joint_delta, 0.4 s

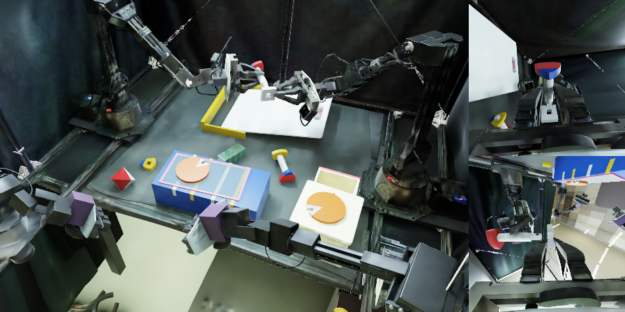R joints -42 5 42 102 81 35, 65 -70 228, -56 83 2, -82 -56 -9, 11. L joints 0 1 41 -50 -54 -51, 121 -1 234, 59 -81 -4, -5 -8 100, 17. Camera -799 -279 800, 68 27 -68, 37 -93 0

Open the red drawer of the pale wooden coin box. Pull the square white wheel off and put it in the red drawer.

R513482520504496497489 L499501500502502498483
